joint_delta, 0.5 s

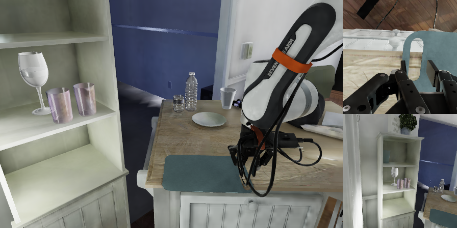R joints -14 -11 -8 -170 -2 159 28, 300 -114 41, -1 2 -100, 74 67 1, 35. Camera 87 479 496, 61 -68 -40, -74 -67 0

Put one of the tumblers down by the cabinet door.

R530446574547404435457550
